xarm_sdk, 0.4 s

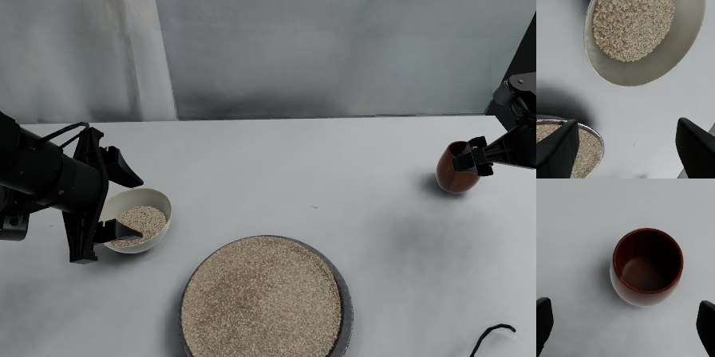R 454 -353 118, 58 21 -78, 29 -96 -4, 99. L 337 181 138, 42 -34 -84, 91 13 40, 69. Camera 12 -18 494, 73 2 -69, 1 -100 -2
right.set_servo_cartesian([454.0, -353.3, 118.3, -176.8, -38.2, 14.7])
right.set_gripper_position(847)
left.set_servo_cartesian([337.1, 181.2, 138.2, 154.6, 21.0, 88.4])
left.set_gripper_position(584)

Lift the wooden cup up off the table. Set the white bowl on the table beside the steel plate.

right.set_servo_cartesian([459.6, -364.2, 119.4, -179.0, -39.0, 14.5])
right.set_gripper_position(849)
left.set_servo_cartesian([335.7, 206.0, 131.5, 158.8, 19.5, 92.0])
left.set_gripper_position(594)
